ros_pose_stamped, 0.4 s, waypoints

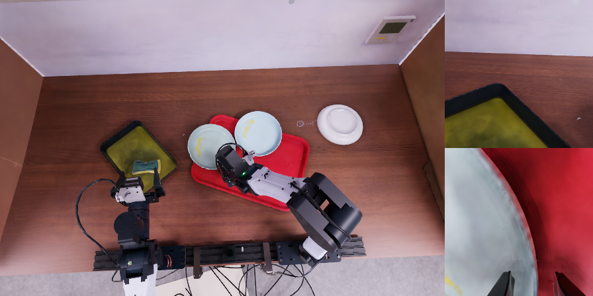R 302 14 32, 42 32 -85, -77 -36 -52, 21. L 245 272 183, 99 10 -10, 10 -100 -1, 96. Camera 29 26 908, 37 -1 -93, -4 -100 0
right_pose: {position: {x: 0.3018, y: 0.0143, z: 0.0315}, orientation: {x: -0.820, y: 0.502, z: -0.098, w: 0.256}}
right_gripper: {position: 0.0209}
left_pose: {position: {x: 0.2447, y: 0.2722, z: 0.1830}, orientation: {x: -0.741, y: -0.033, z: -0.670, w: 0.035}}
left_gripper: {position: 0.0956}

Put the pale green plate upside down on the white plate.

right_pose: {position: {x: 0.3037, y: 0.0141, z: 0.0232}, orientation: {x: -0.821, y: 0.502, z: -0.097, w: 0.255}}
right_gripper: {position: 0.0184}
left_pose: {position: {x: 0.2447, y: 0.2722, z: 0.1831}, orientation: {x: -0.741, y: -0.033, z: -0.670, w: 0.035}}
